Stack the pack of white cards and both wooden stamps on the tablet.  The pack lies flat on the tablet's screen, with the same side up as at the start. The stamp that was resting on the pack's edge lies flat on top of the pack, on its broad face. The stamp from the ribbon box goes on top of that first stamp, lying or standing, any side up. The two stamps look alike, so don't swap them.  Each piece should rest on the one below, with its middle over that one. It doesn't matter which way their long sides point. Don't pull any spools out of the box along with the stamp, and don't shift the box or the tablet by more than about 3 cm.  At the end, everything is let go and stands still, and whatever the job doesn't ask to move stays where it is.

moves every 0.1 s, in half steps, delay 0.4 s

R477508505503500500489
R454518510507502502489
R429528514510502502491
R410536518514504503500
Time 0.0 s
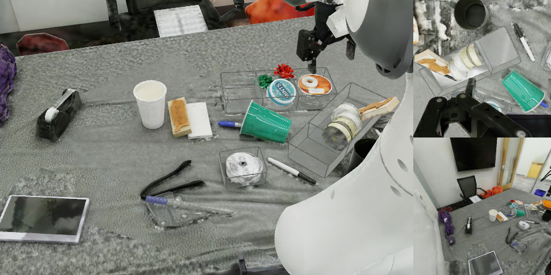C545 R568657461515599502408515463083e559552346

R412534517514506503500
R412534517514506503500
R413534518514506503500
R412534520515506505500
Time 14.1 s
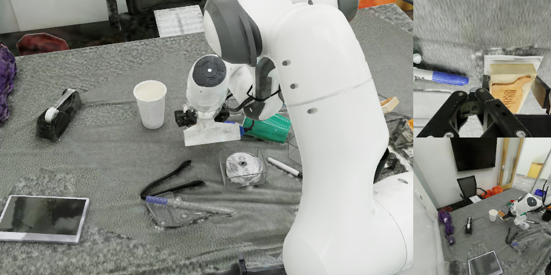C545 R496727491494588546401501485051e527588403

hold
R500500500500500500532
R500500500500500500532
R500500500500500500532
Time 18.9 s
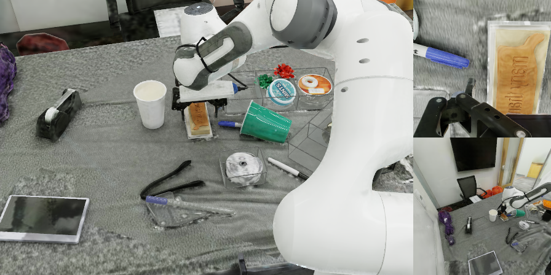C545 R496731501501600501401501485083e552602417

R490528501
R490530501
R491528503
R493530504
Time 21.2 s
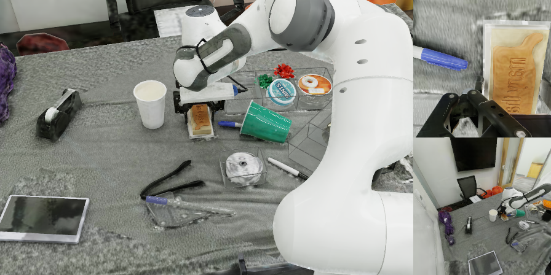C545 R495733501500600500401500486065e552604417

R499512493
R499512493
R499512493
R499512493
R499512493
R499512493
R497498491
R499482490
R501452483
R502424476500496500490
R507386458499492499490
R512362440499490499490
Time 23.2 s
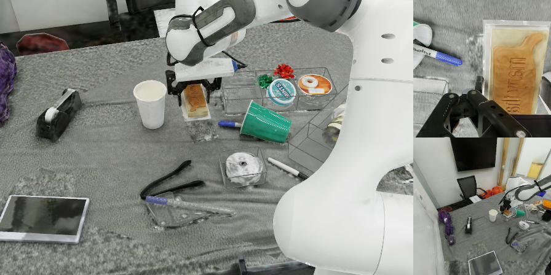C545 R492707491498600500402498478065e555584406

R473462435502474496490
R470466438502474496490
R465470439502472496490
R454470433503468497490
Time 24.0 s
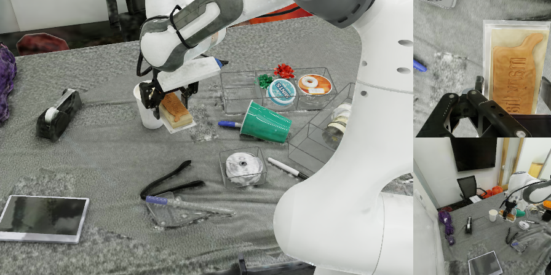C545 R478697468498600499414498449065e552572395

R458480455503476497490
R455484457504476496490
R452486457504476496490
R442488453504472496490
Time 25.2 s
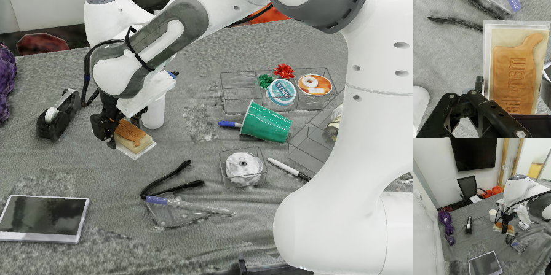C545 R453696444499600498439498421065e542571391

R435508486503478500490
R430510483501478499490
R428510485501476499490
R419510480504474499490
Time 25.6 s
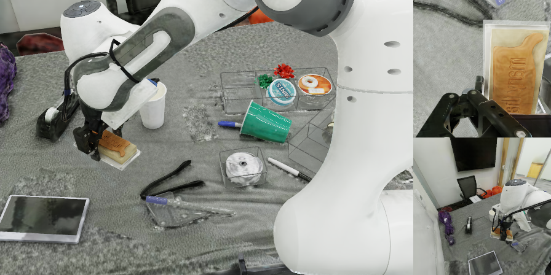C545 R444697437499600499448499415065e538572392

R433508486504480499490
R431516485504478499490
R428522485504476499490
R421530483503472500490
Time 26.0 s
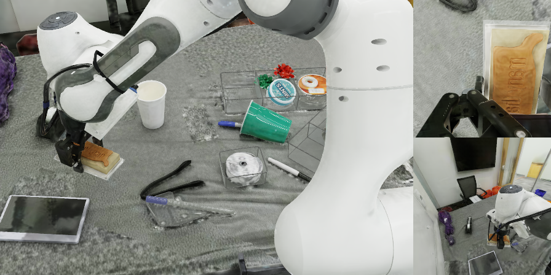C545 R434699431499600498458498409065e533576394

R437524491503478500490
R439538494503478500490e453550517
R442548497504476499490
R438560495504472499490
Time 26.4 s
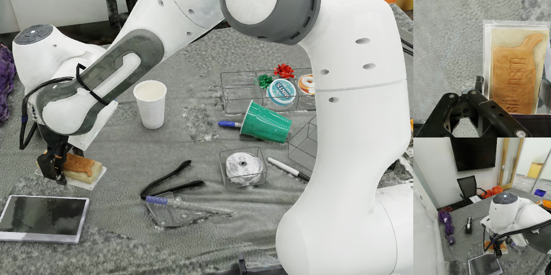C545 R425702425499600499469499405065e527580396

R446548498503480500490
R448552500503480500490
R454550507504482502490
R459548511504482502490
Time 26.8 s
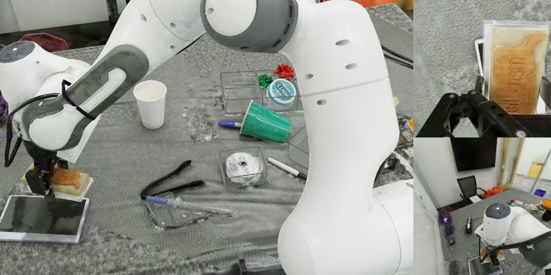C545 R418709420500600499481499402065e520586397

R461544511503484503490
R466530513504488504490
R468524516504494504490
R472520517504496504490
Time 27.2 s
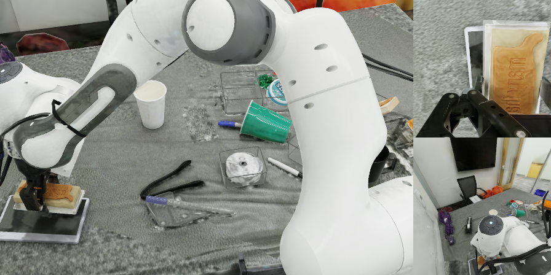C545 R413717417501600499491499400065e515593399

R474518519504498504490
R475516518504498504490
R475516518505498506490
R475516518505500506490
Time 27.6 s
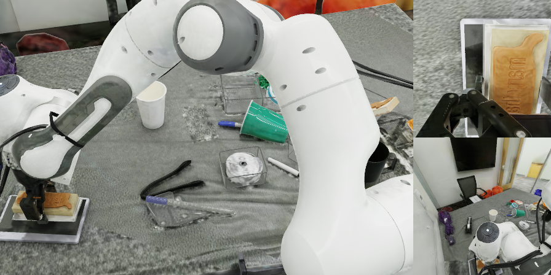C545 R411723416502600498496498400065e512597400

R477516516505500506490
R478512518504500504490
R478506518504500504490
R478500518504500504490
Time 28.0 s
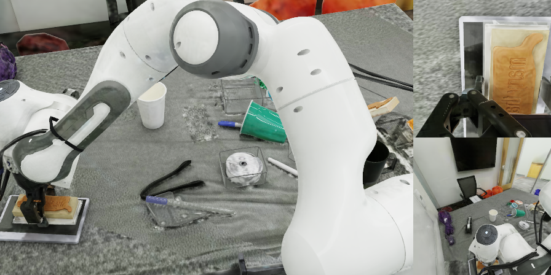C545 R411726416502600498497498400065e511600400

R478496518505500506490
R481496518507500504490
R481496518506500503490
R481496518506500503490
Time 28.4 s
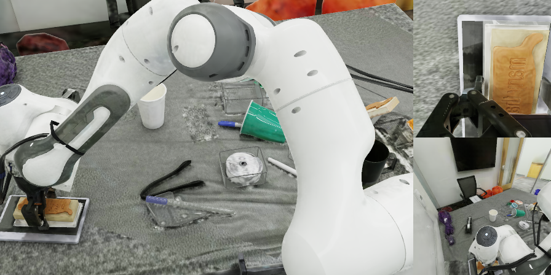C545 R410728415502600498497498400065e510601401

R481496518504500504490
R482496516504500504490
R482496516504500504490
R482496516504500504490
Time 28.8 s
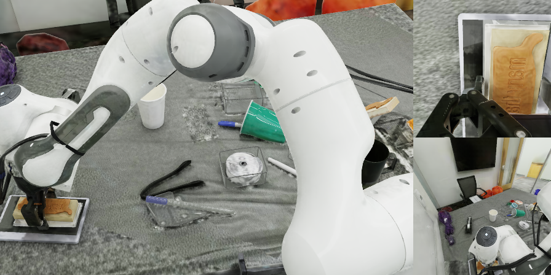C545 R410728416501600498497498400065e510601401

R482496516504500504490
R482496516504500504490
R484498512
R487500507
R492500500
R494500497
R494498497
R494498497
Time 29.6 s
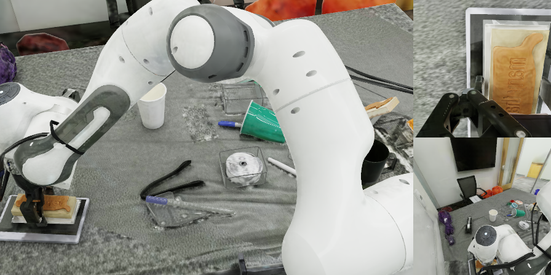C545 R409728418500600500498500400065e510602401

R494498497
R494498497
R496498496
R497498497
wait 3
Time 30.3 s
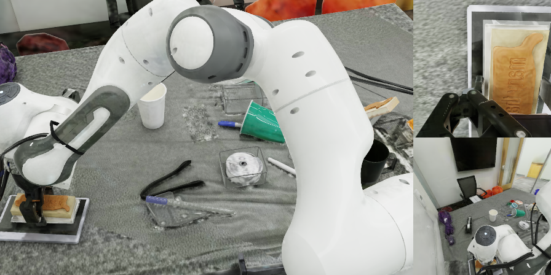C545 R408728418500600500498500400065e510602401

R496502498
R490506498
R490506498
R489510500
R487512498
R490512498
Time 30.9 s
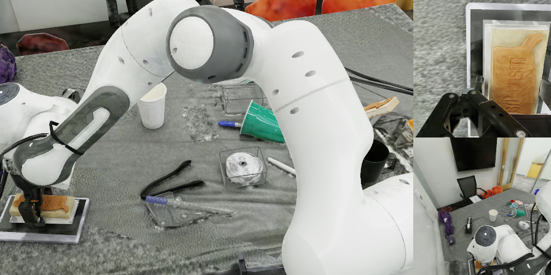C545 R408728418499600500498500400065e509602401

R494514500
R496518501
R500514503
R500516503
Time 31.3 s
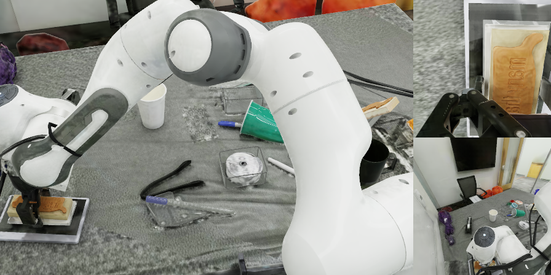C545 R406729417499600500498500400065e509604401

R501518504
R501520504
R501524504
R501530504
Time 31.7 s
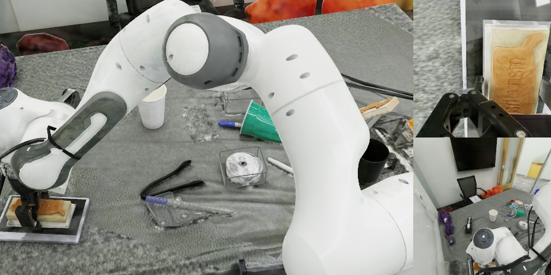C545 R405731417499600499497499400065e508606401

R500500500500500500490
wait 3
R500500500500500500515
R500500500500500500515
R500500500500500500515
R500500500500500500510
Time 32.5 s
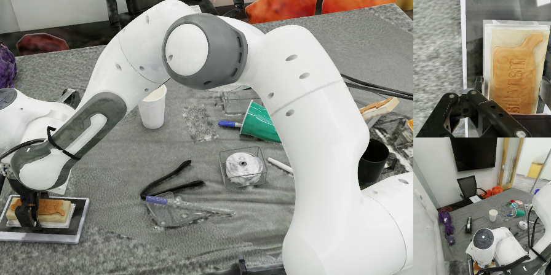C545 R405731417499600499497499400065e508606401

hold
hold
hold
hold
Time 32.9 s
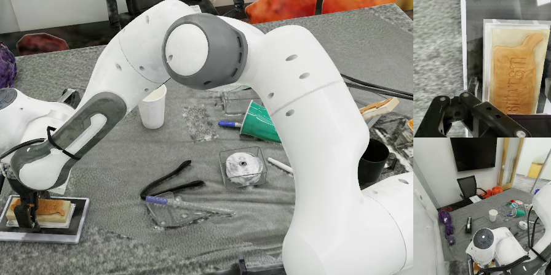C545 R405731417498600500497499400079e508606401

hold
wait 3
R503474500
R504450502
R510414505
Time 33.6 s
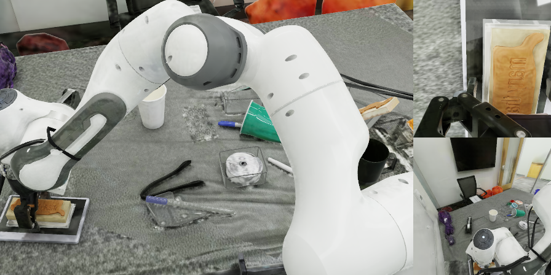C545 R405731417498600500497500400080e508606401

R520384504500500497500
R542360507500502494500
R563346509499506490500
R586344513499508490500
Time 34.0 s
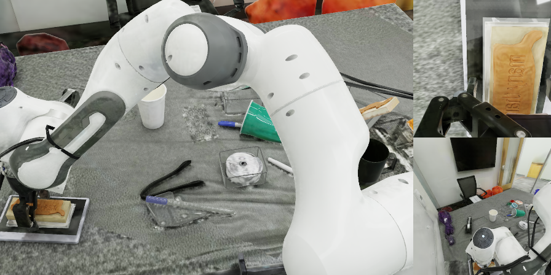C545 R404729417498600499496499400080e508604401

R597348513499508490500
R617362520500508489500
R632376524499508487500e590386447
R638410525499508487500e584400446
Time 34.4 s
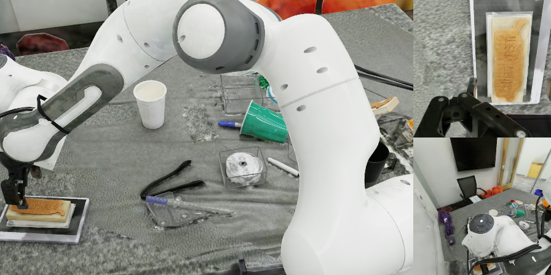C545 R404710420497600499492499400080e513595399

R636438523500506489500
R634458520502506487500
R606478508502502490500
R603488508500502492500
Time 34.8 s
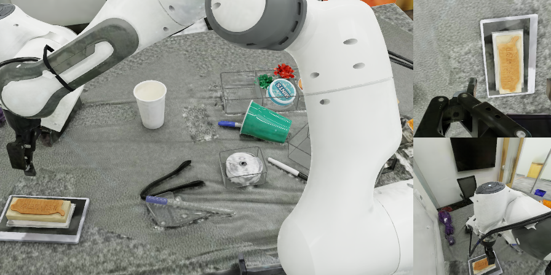C545 R414690425498600498485498401080e523581395

R604494509500502492500
R611496517499502493500
R593496512
R593496515502502496500
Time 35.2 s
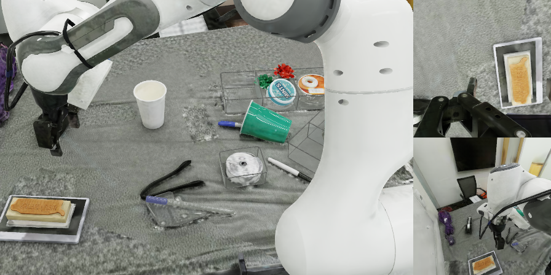C545 R428683430501600498480498402080e531573390

R596496515502502496500
R606496516503502494500
R587496512
R592496513503502494500
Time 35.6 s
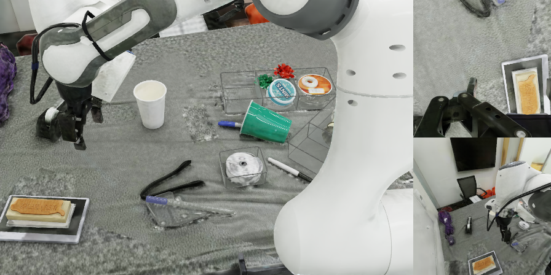C545 R440683434504600497476497403080e537569387

R594498513502502496500
R603498516502504496500
R587498512
R590498512502502496500
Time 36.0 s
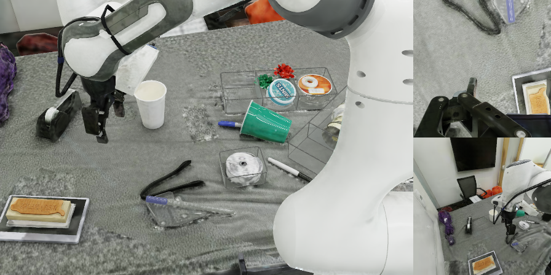C545 R451682439505600496473498404080e541566384

R593500512502502496500
R601500515502502493500
R586500510503500494500
R587500512503500494500e506478456
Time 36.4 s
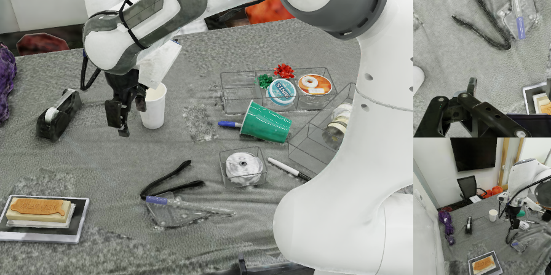C545 R462682443505600496469498405080e544563381

R592500513500502494500
R601500518502504493500
R586500513500502494500
R589502513500502494500
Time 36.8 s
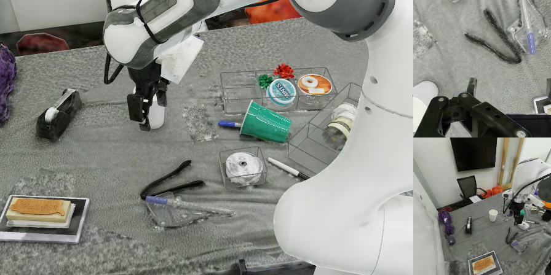C545 R473682447506600496466498406080e547561377

R592502513500502494500
R601504518500502494500
R585502511
R587504512500502494500
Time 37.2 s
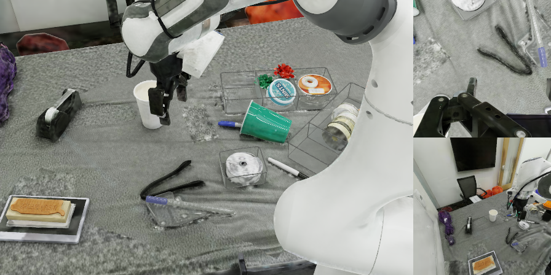C545 R484682451507600495463498407080e548559374

R587504512500502494500
R597504516500504494500
R582502509
R583502510499502496500
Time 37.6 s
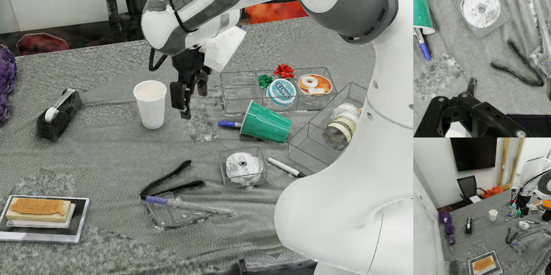C545 R496682456508600495460499408080e550559373

R586504510499502496500
R596504515499502496500
R580504507
R583504510497502494500
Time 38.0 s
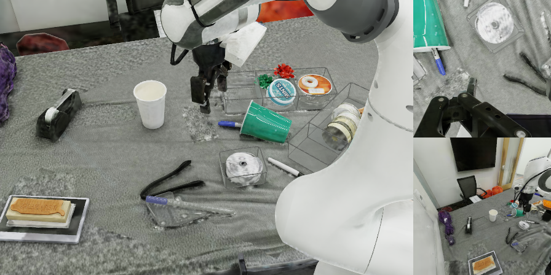C545 R507681460509599495457499410080e552558372

R586502513497502494500
R594502519497502494500
R579500514497500494500
R583500518497500494500
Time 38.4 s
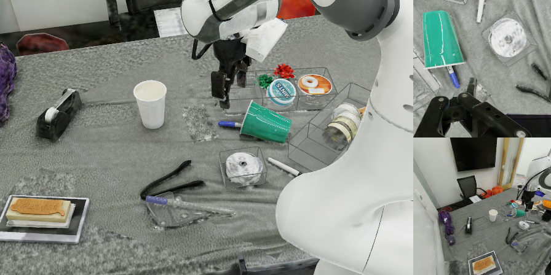C545 R518682464510599494454499411080e554558372

R586502521496500493500
R592502526496500493500
R576504520495500494500e515508516
R579508520493500496500
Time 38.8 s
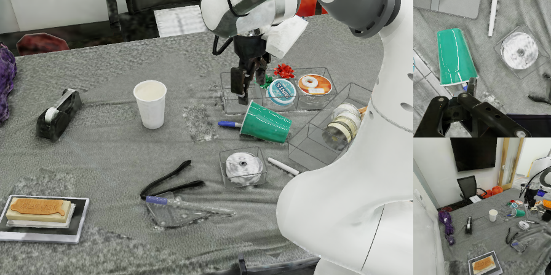C545 R529682468510599494450499413080e556558373

R580508521492500494500
R585508524492502494500
R567510519492500494500
R571510521490500495500
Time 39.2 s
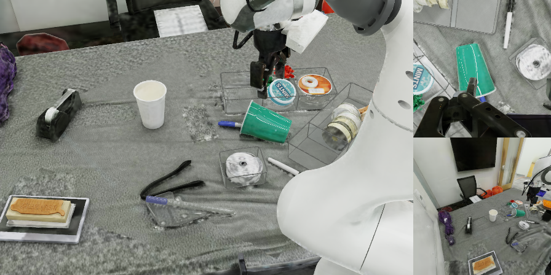C545 R541681472511599495447501415080e558559373

R577512521490500495500
R590510526490502495500
R576510520490500495500
R578512523490500495500
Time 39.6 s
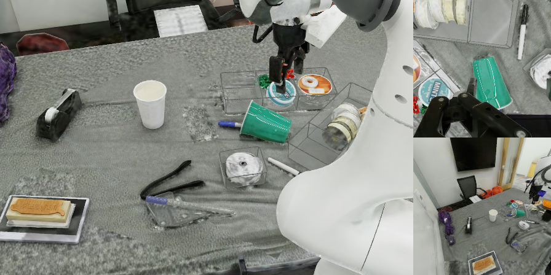C545 R551681476512599494444502417080e561560376

R583512524490502495500
R591512527490502495500
R574512521492500497500
R578512523492500497500
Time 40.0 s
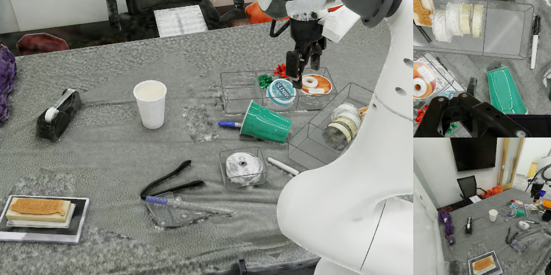C545 R562680480513599493442501419080e564562379

R583514524492502497500
R591512527490502495500
R574512521492502497500
R577518524492502497500
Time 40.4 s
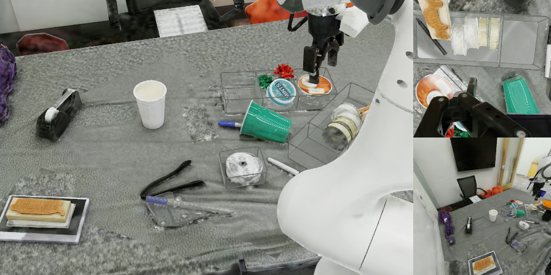C545 R573681484514599491439502421080e568564382

R581524525492502497500
R591528527492502497500
R574526521490502498500
R571530521490502498500
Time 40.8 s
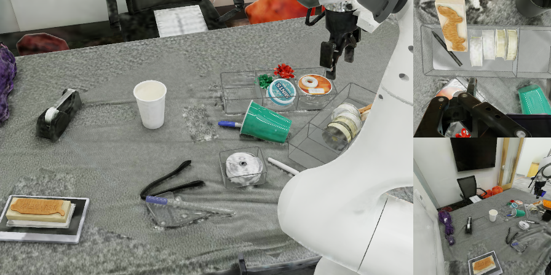C545 R584681489515598490436502423080e571567386

R564532519490502498500
R562532519492500497500
R557532515492500497500
R546526509493498498500
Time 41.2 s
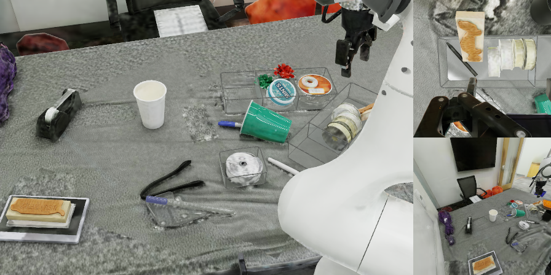C545 R594683493515598489434502425080e575571390

R538524506492498500500
R535522503492498500500e512526522
R532520503493498498500e511526520
R530522500493498498500
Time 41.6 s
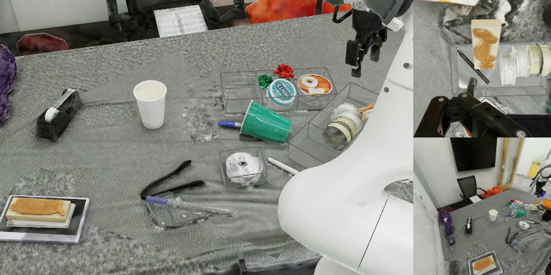C545 R602686496516598488432502427080e578575393

R523522501492498500500
R520522501492498500500
R520522501492498500500
R517520498492498500500
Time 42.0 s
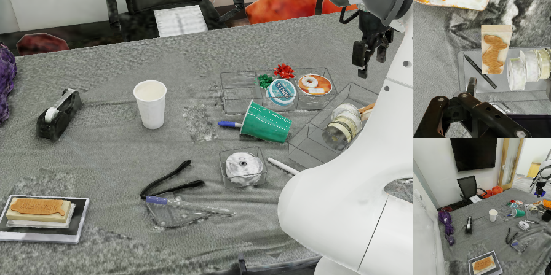C545 R606687497516598488431502427080e579578396

R513516496492498500500
R510514493492496500500
R507512493492496500500
R507512490493496498500
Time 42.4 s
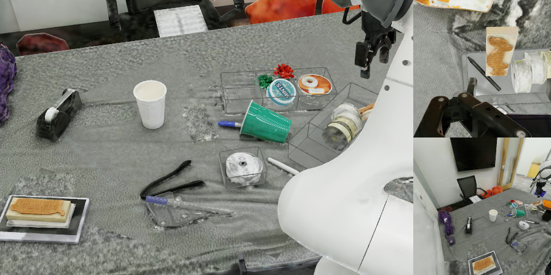C545 R608689499516598488431502428080e580579397

R507512490493496498500
R507512490493496498500
R507512490493496498500
R509512489493496498500
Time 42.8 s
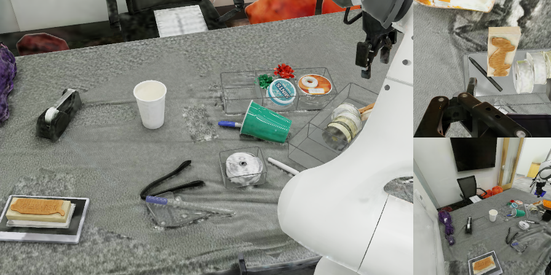C545 R609689499516598487431502428080e580580398

R509512489493498498500
R509510492494498500500
R509508492494498500500
R507508493494498500500
R507508493494498500500
R507508493
R507508493
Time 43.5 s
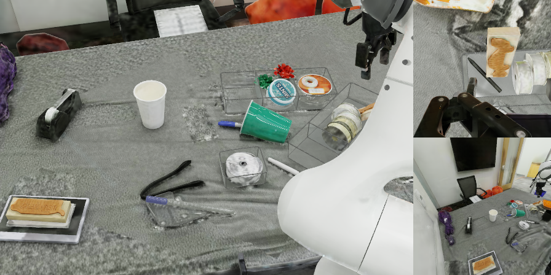C545 R609689499516598487431501428080e580580398

R507508493
R507506496
R504504499
hold
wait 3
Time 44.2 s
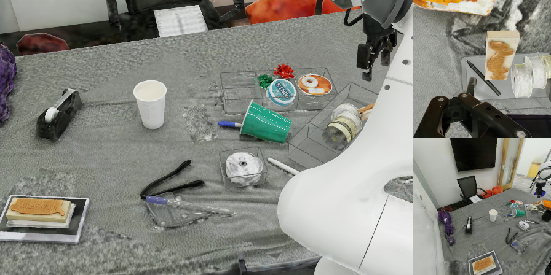C545 R610690498516597485431500427080e581581398

hold
hold
hold
hold
hold
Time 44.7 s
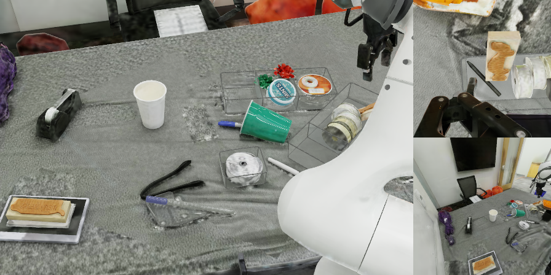C545 R610690498517597484432500427080e581581399

hold
hold
hold
R506522495500500500490
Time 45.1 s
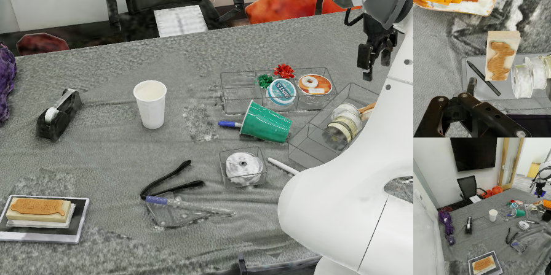C545 R610690498516597484432500427080e581581398

R510546490503500500490
R517572486503500500492
R520588484
R520586484504500502500
R516574485
